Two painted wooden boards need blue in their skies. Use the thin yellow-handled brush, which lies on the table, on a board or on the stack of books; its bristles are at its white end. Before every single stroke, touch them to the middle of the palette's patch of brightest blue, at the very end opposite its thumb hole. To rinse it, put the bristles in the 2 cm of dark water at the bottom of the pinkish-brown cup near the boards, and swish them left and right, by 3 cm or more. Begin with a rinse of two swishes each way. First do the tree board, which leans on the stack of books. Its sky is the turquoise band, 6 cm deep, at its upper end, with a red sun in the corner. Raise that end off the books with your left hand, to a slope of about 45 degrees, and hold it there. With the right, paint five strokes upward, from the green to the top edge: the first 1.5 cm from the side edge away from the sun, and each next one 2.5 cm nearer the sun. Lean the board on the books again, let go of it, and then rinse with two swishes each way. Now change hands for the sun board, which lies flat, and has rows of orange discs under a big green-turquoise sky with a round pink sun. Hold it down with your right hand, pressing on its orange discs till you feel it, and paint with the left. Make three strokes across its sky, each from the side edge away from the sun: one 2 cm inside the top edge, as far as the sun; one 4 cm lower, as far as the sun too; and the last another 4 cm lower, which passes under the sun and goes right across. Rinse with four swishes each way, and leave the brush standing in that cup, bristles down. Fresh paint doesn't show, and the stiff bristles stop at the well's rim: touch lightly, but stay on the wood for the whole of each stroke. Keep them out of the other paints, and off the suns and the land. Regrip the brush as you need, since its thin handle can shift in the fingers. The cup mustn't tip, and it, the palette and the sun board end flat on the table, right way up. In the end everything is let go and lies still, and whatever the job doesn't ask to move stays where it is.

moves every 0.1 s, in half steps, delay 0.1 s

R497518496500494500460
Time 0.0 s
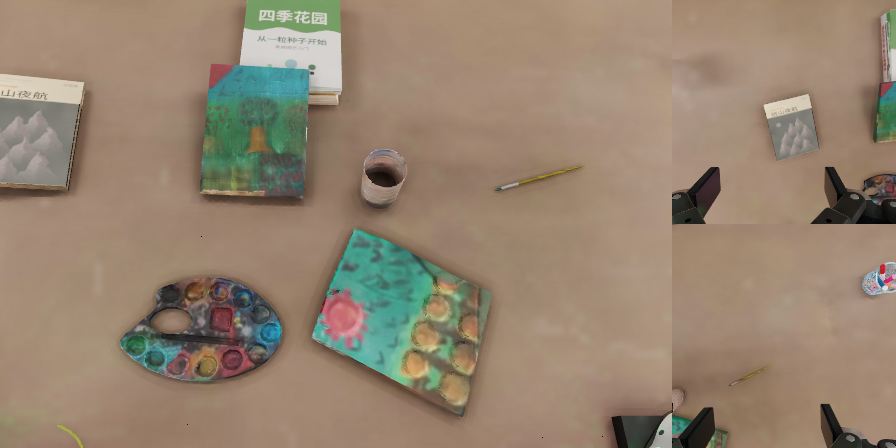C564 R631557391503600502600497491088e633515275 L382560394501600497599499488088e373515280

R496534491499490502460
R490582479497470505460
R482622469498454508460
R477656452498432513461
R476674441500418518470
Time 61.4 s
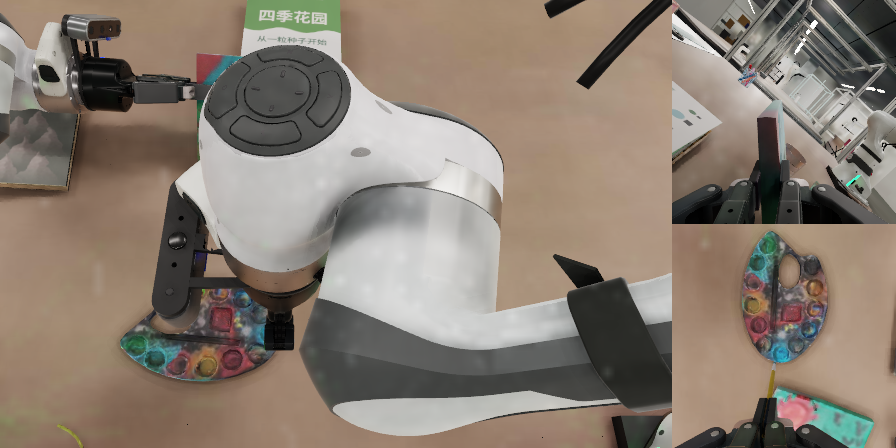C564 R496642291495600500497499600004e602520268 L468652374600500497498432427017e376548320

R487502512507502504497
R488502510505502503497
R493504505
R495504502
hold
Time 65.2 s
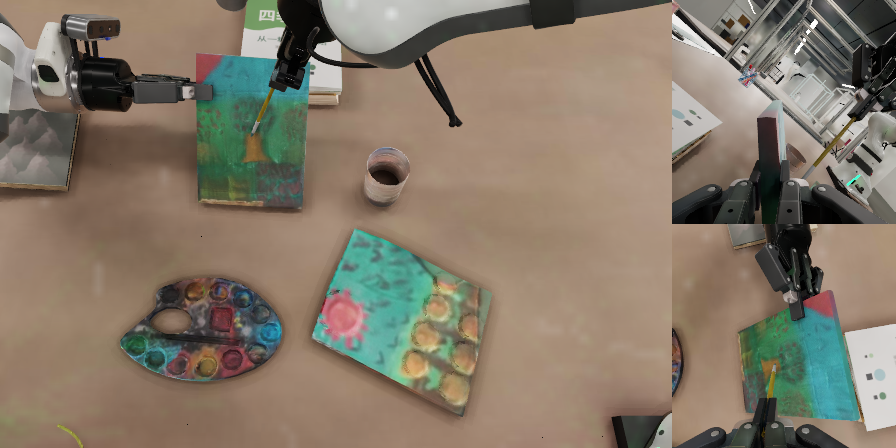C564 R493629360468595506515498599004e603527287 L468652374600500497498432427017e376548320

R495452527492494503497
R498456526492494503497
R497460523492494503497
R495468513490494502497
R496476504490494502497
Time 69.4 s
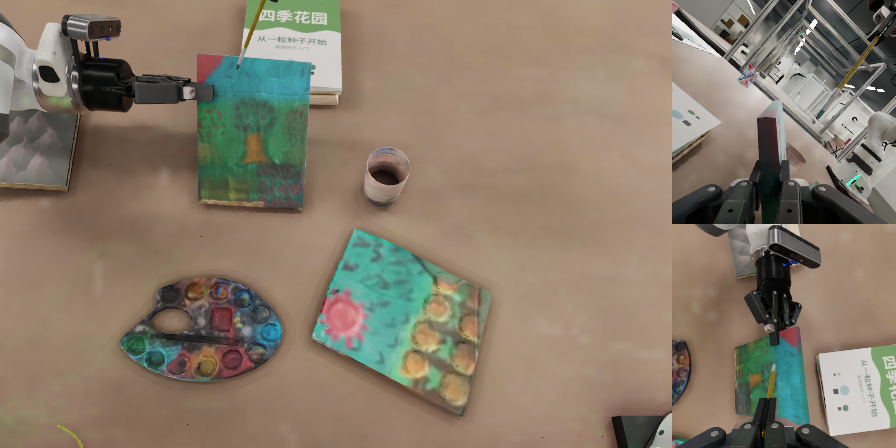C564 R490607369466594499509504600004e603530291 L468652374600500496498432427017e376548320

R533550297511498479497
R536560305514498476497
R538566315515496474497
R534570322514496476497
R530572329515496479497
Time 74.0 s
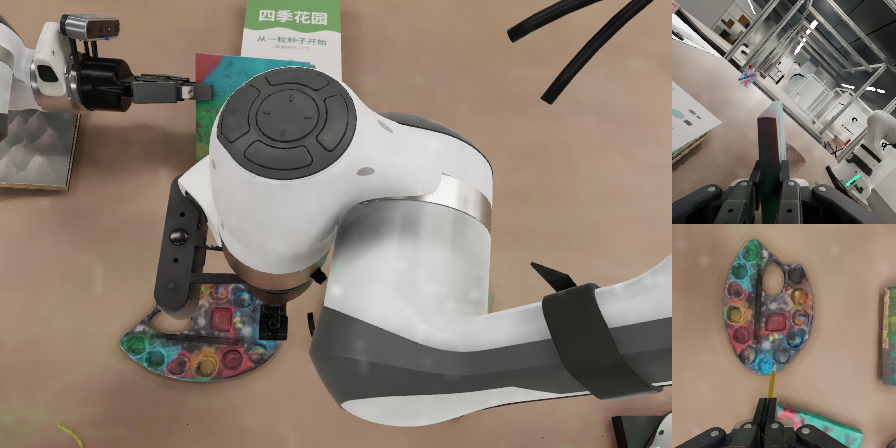C564 R493644298491599506499494600004e600521270 L467652374600500497498432427017e376547320

R475422673490510520497
R476444681487512525497
R470458680488510528497
R459474674487508529497
R452486671488508528497
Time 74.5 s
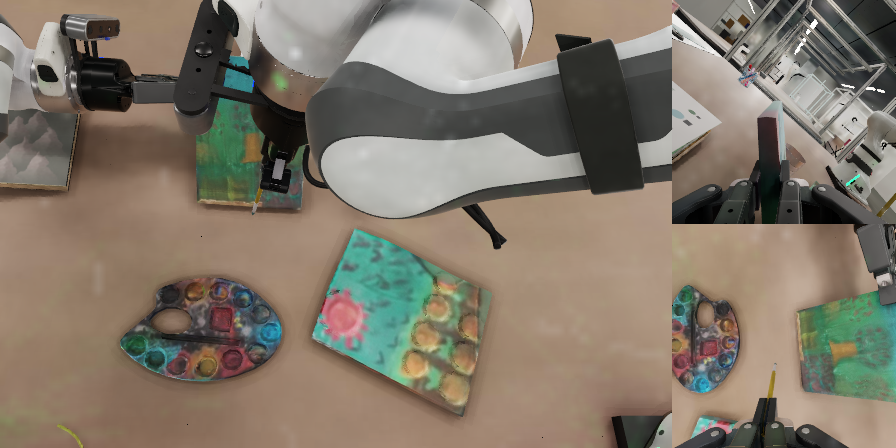C564 R492630328479598507509495599004e604521275 L467652374600500497498432427017e376547320

R450500647488504523497
R452508626489502517497
R457500590492498512497
R461488563491496509497
R469476543490496506497e490530542
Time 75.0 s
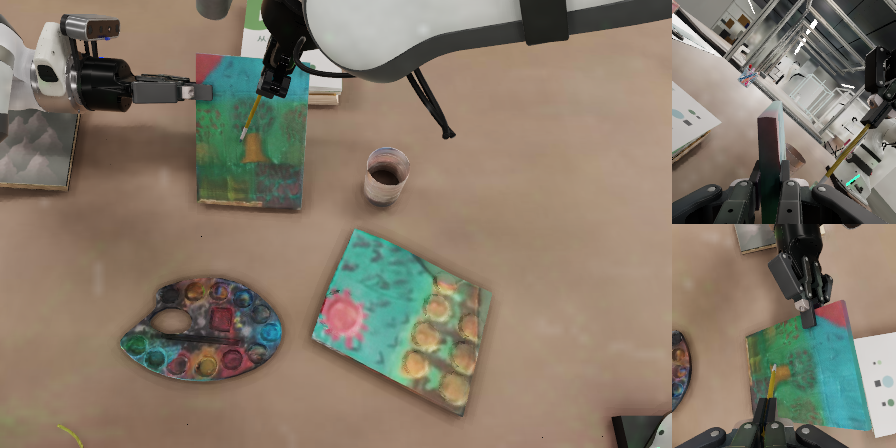C564 R489628356468595507515498599004e601527286 L467652374600500497498432427017e376547320

R477470536489496504497
R484470532490494502497
R488472532490494502497
R489478530492494503497
R490480529492494503497
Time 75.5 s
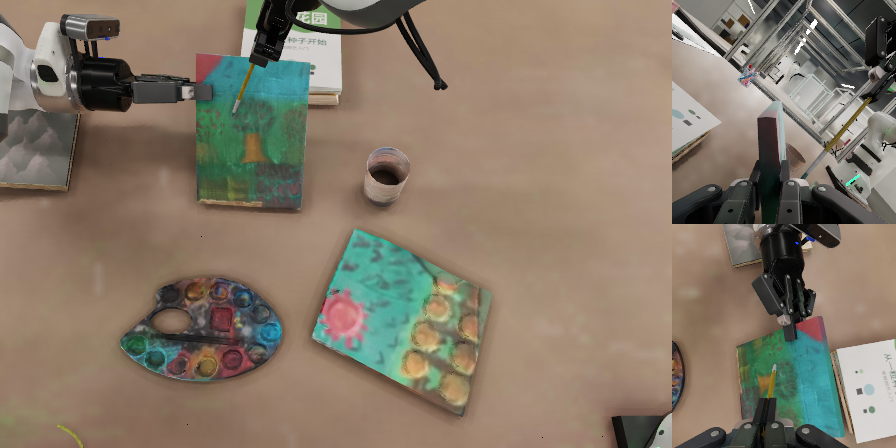C564 R487622363467594507515498599004e601529289 L467652374600500497498432427017e376547320

R490490520490494502497
R487498512490494502497
R487504507490494502497
R487506503490494502497
R488506501491494500497
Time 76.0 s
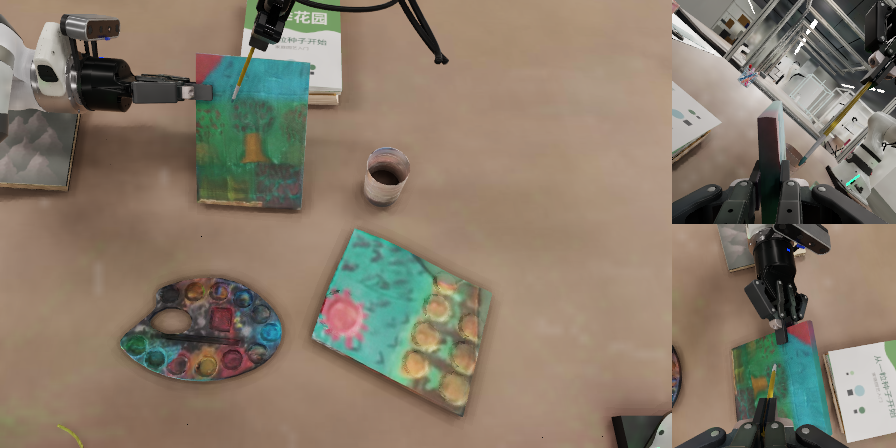C564 R487619366467594507515498599004e601530290 L467652374600500497498432427017e376547320

R490504502491494500497
R489502504493496501497
R491500504495498502497
R495500502
R496498498
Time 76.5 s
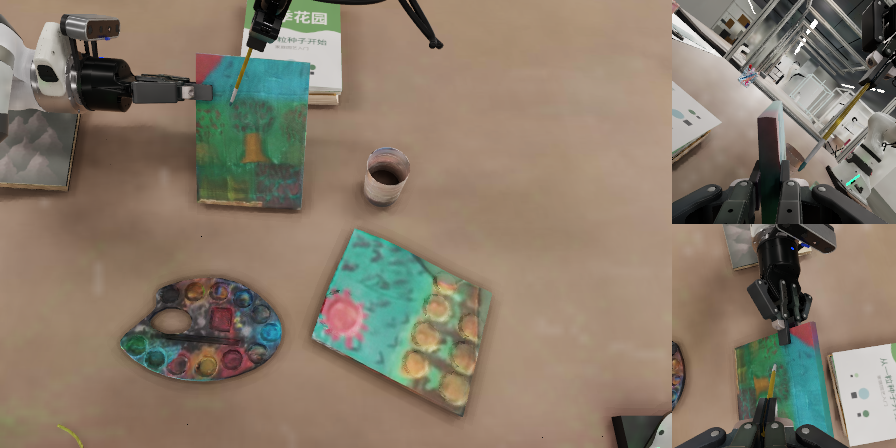C564 R486620366467594503513501599004e600532293 L467652374600500497498432427017e376547320

R497498496
R500498496
R502498496
R504500497
R504500497
R504500497
R504500497
R504500497
R504500497
R502504519
R501510538502500501497
R503516555
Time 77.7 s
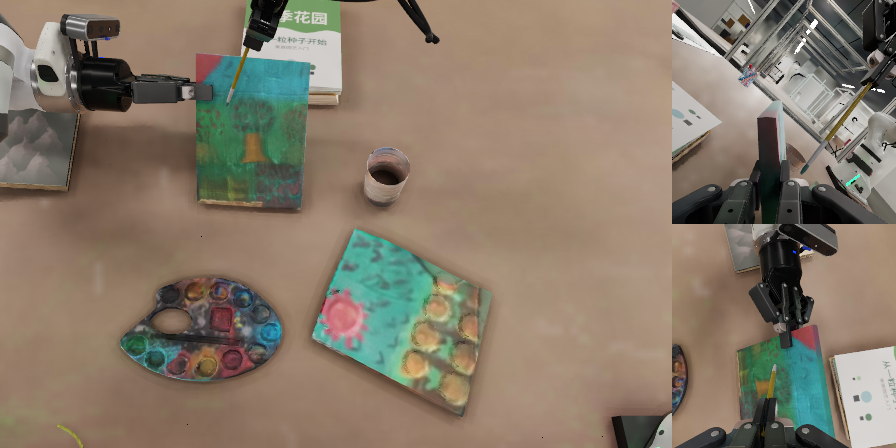C564 R486620367466594502513503599004e600533294 L468652374600500497498432427017e376547320

R505522565
R502516557
R500506545
R499494542
R499486547 L502498496
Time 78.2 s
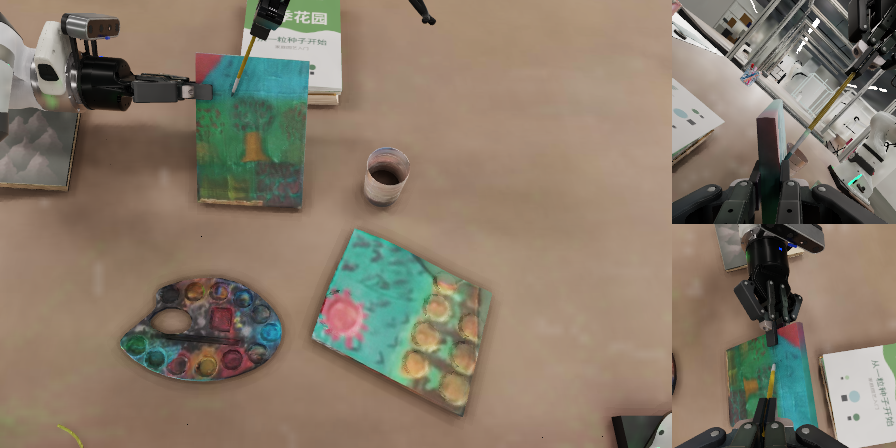C564 R487621373466594502513503599004e599535296 L467652374600501497499432427017e376547320

R501482552 L502498496
R501482552 L502498496
R502484550 L502498496
R500484549 L502498496
R502484550
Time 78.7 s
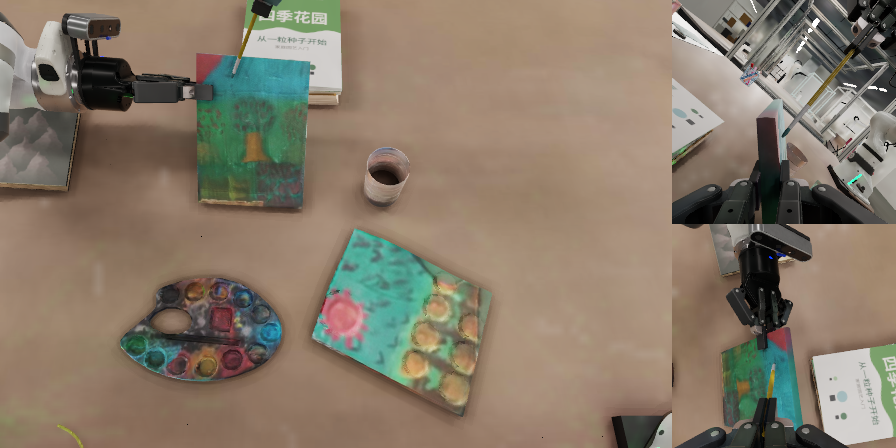C564 R487617377466594501513503599004e599537298 L468652374600501497498432427017e376547320

R502484548
R502488544
R502494539
R500480513
R498462486
